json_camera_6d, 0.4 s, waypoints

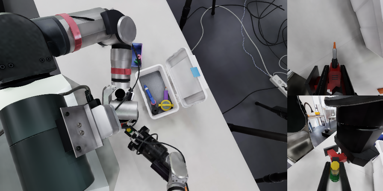R -65 162 780, -75 -52 41, 62 -77 16, 18. L -86 98 826, -1 19 98, 98 21 -3, 26. Camera 918, 0 -15 -99
{"right": {"position": [-0.065, 0.162, 0.780], "rotation": [-0.227, -0.373, -0.899, 0.620, -0.768, 0.162], "gripper": 0.018}, "left": {"position": [-0.086, 0.098, 0.826], "rotation": [0.211, -0.959, 0.189, 0.977, 0.209, -0.028], "gripper": 0.026}}

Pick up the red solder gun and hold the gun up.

{"right": {"position": [-0.065, 0.163, 0.784], "rotation": [-0.228, -0.373, -0.899, 0.619, -0.768, 0.162], "gripper": 0.000}, "left": {"position": [-0.086, 0.099, 0.825], "rotation": [0.211, -0.959, 0.191, 0.977, 0.209, -0.028], "gripper": 0.000}}
